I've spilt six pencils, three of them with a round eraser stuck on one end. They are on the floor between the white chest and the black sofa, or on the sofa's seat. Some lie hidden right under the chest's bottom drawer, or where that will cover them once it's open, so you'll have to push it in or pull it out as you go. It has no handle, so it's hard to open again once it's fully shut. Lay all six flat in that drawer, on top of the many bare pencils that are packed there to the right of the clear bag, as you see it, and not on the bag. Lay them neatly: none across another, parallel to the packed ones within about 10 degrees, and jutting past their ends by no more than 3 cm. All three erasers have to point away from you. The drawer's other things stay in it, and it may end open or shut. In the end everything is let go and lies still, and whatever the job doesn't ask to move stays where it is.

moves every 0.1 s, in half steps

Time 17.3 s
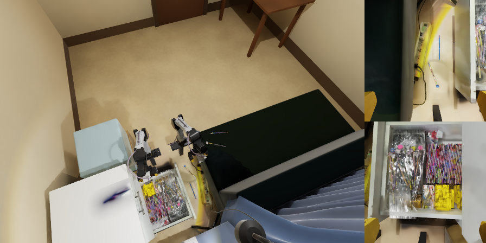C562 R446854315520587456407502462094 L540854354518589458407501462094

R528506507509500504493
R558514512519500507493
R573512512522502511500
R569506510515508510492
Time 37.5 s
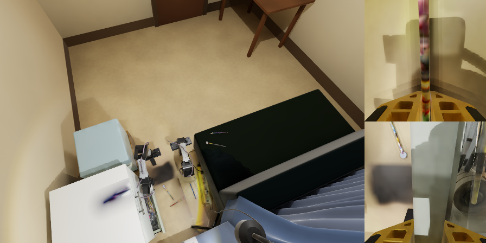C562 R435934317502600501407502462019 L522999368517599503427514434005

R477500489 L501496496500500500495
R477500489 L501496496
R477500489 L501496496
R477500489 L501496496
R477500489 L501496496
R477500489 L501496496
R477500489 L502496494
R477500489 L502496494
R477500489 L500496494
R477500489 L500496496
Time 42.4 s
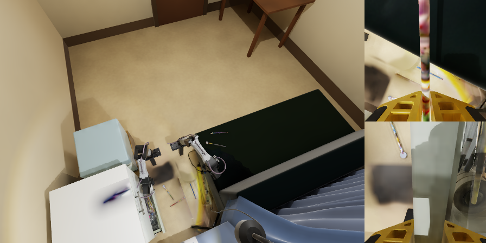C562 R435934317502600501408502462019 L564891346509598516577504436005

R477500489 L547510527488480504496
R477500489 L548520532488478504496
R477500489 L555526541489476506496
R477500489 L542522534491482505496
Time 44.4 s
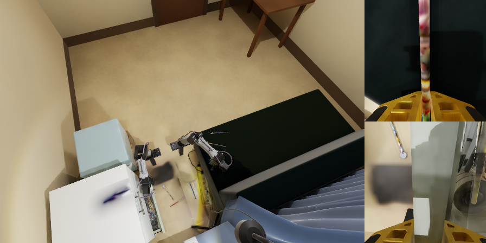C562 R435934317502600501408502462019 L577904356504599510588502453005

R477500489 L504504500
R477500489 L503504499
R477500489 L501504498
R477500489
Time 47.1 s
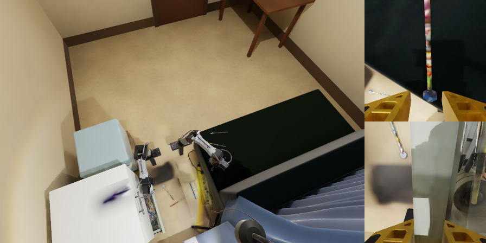C562 R435934317502600501408502462019 L575891353508600505585496448028

R477500489 L453466406500536504500
R477500489 L454496421505534509500
R477500489 L451508429505536509500
R477500489 L446508429502538505500
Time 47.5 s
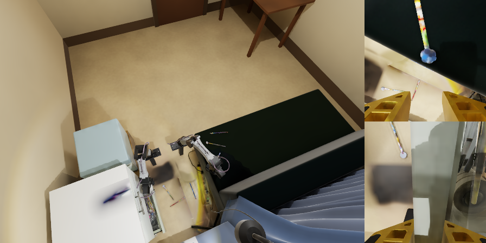C562 R435934317502600501408502462019 L567891341504600507576502435028

R477500489 L447506438502538505500
R477500489 L444514441502540505500
R477500489 L440522444502540505500
R477500489 L443524447502538505500
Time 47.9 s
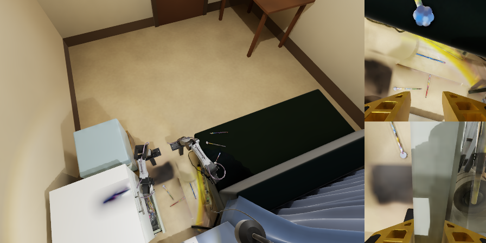C562 R435934317502600501408502462019 L558895332503600509562506422028

R477500489 L437534452502540505505
R477500489 L438546456502540505505
R477500489 L436550462504540506500
R477500489 L432552466504540506500
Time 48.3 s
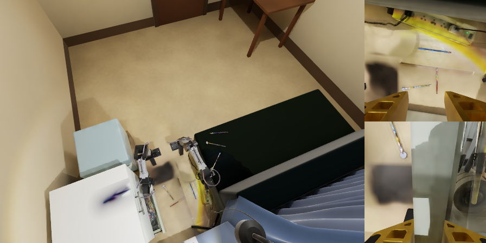C562 R435934317502600501408502462019 L550900326503600509549506413032

R477500489 L433556469504540506500
R477500489 L431558473504540506500
R477500489 L430560475504542506500
R477500489 L430564476504542506500
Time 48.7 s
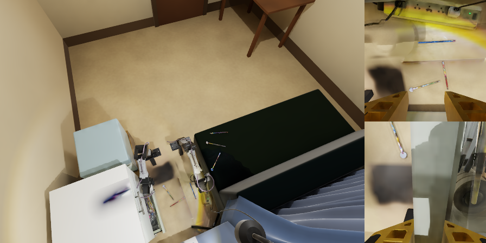C562 R435934317502600501408502462019 L539910320504600508529507405032

R477500489 L429566478505542504500
R477500489 L448546486505530504500
R477500489 L449544488503530503506
R477500489 L446550485501532503506
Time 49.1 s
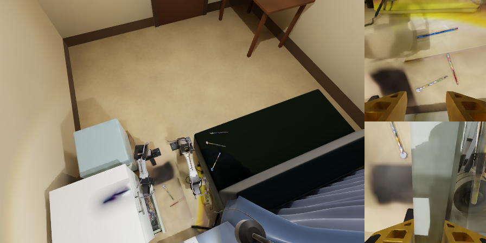C562 R435934317502600501408502462019 L531919317504600507515507401036

R477500489 L435560485501538503500
R477500489 L446546489503530503500
R477500489 L445548491505530504500
R477500489 L442552488503532503500
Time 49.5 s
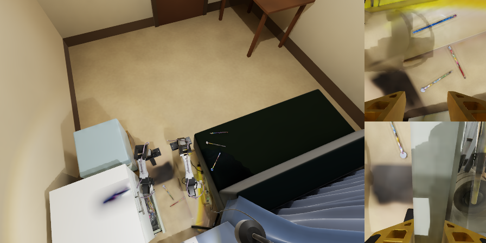C562 R435934317502600501408502462019 L524925315504600507502506400037

R477500489 L436564488503538503500
R477500489 L444550495503532503500
R477500489 L444550495503532503500
R477500489 L444552491501532503500
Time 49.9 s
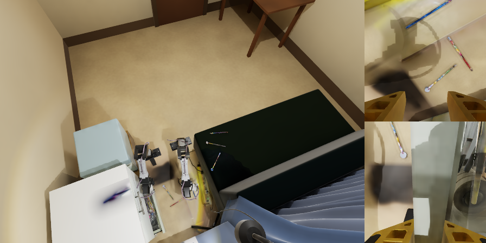C562 R435934317502600501408502462019 L516935312504600504486505401037

R477500489 L438564488503536503500
R477500489 L445554498506530502500
R477500489 L445554498505532504505
R477500489 L443556492501532503505
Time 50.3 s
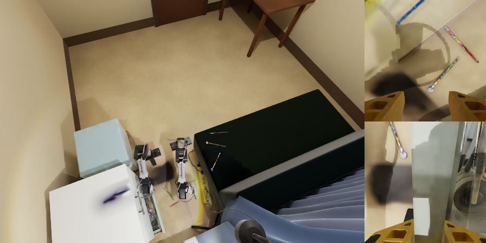C562 R435934317502600501408502462019 L509942311504600504474505404040

R477500489 L435566491501536503500
R477500489 L444554499505530504500
R477500489 L445554502505530504500
R477500489 L445556493501532503500
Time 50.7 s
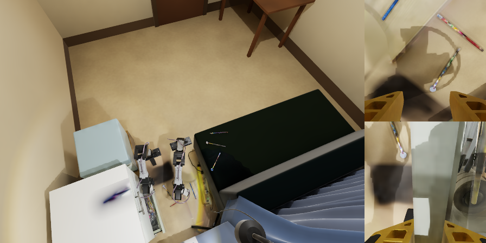C562 R435934317502600501408502462019 L500953309503600503459504409042

R477500489 L439566491501536503500
R477500489 L448552496503530503500
R477500489 L446550489500530504500
R477500489 L445548476496532505500
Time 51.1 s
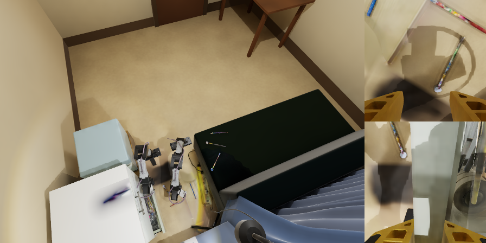C562 R435934317502600501408502462019 L494962310503600505448506414042

R477500489 L438558471494534504500
R477500489 L446546479497530503500
R477500489 L445546480497528503500
R477500489 L446550474496528505500
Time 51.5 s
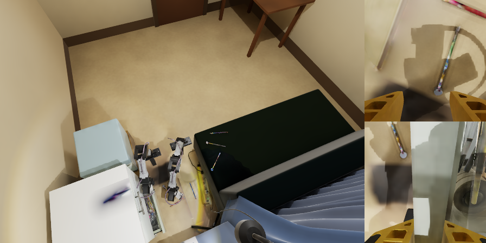C562 R435934317502600501408502462019 L486972308502600504437504423042

R477500489 L443558471493530506500
R477500489 L448548479496528505500
R477500489 L457544485499522504500
R477500489 L467536480497518503500
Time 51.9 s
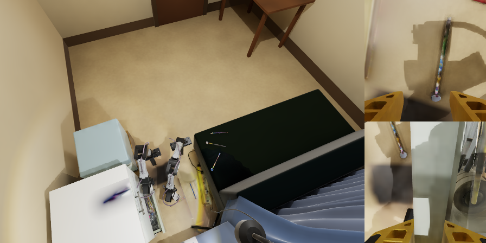C562 R435934317502600501408502462019 L481981307501600504429503429042

R477500489 L469534479494514504500
R477500489 L472532483497514503500
R477500489 L474526485497512503500
R477500489 L474520485497512503500
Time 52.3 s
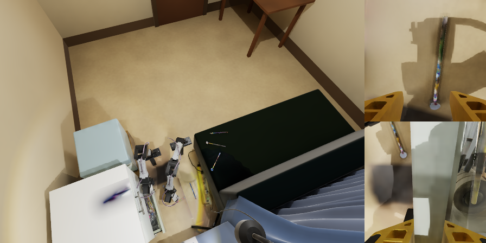C562 R435934317502600501408502462019 L480987307501600504427503432042

R477500489 L475516486497512503500
R477500489 L474516483495510502500
R477500489 L474516483495510502500
R477500489 L474516485497510503500
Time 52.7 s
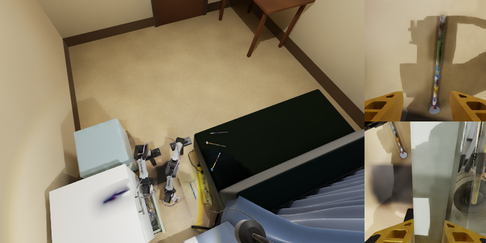C562 R435934317502600501408502462019 L479989306500600503426503433042

R477500489 L477512487497510503500
R477500489 L480506486497508503500
R477500489 L480500486497508503500
R477500489 L480500486495508502500
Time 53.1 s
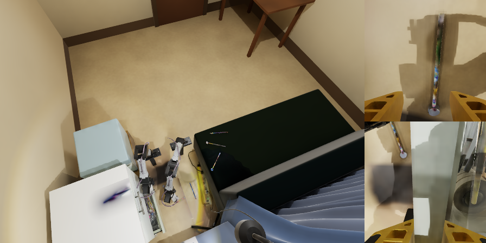C562 R435934317502600501408502462019 L478991306500600503425502433042

R477500489 L482500486497508503500
R477500489 L481500488497508501500
R477500489 L484500492497506501500
R477500489 L490500498
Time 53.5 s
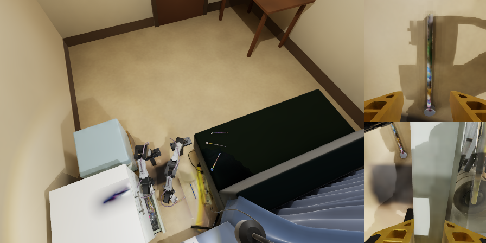C562 R435934317502600501408502462019 L476991304500600501423501436042

R477500489
R477500489
R477500489
R477500489 L499504502
R477500489 L496510505
R477500489 L495514507
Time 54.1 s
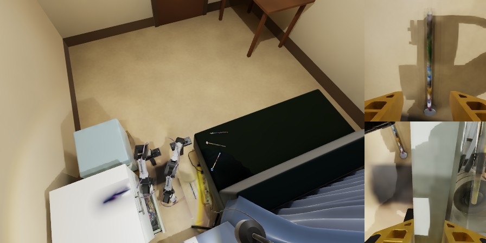C562 R435934317502600501408502462019 L476991305500600502423501436042

R477500489 L493516508
R477500489 L493516508
R477500489 L493512506
R477500489 L494514509
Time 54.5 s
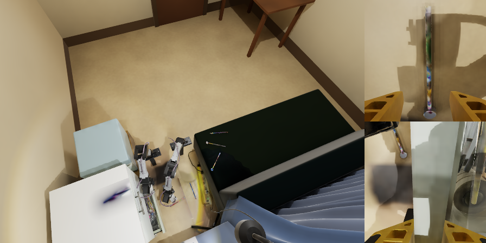C562 R435934317502600501408502462019 L475993306500600502422501437042

R477500489 L492514510500500500500
R477500489 L491516512
R477500489 L492518514
R477500489 L493518512
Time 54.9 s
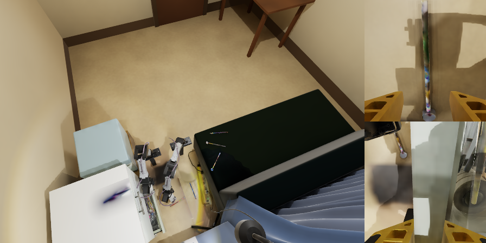C562 R435934317502600501408502462019 L473996306499600501422500438042

R477500489 L497514512
R477500489 L495514513
R477500489 L496516511
R477500489 L492518514
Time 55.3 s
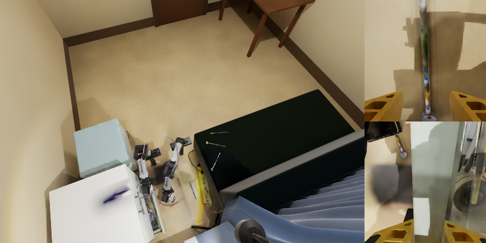C562 R435934317502600501408502462019 L473998307499600501421500439042

R477500489 L493520517
R477500489 L493520517
R477500489 L495514513
R477500489 L495514513500496500500
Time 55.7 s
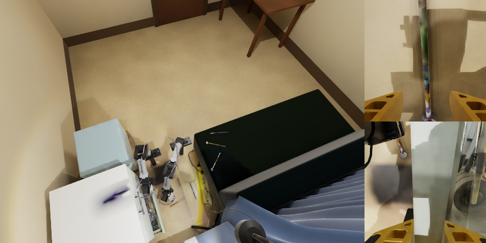C562 R435934317502600501408502462019 L472999308499600501421500439042

R477500489 L495514513
R477500489 L495518517
R477500489 L496522522
R477500489 L496522522
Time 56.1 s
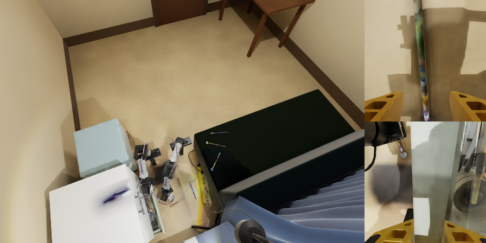C562 R435934317502600501408502462019 L470999309499600500420500439042

R477500489 L497516518
R477500489 L499516514
R477500489 L500518511
R477500489 L501520509
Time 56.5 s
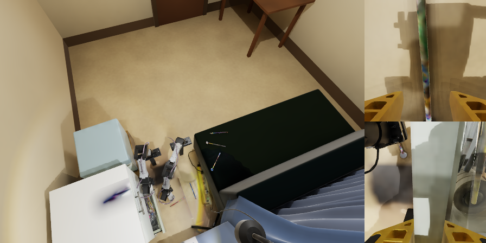C562 R435934317502600502408502462019 L470999311499600501421500439042

R477500489 L502522507
R477500489 L498518499
R477500489 L498516495
R477500489 L496514494
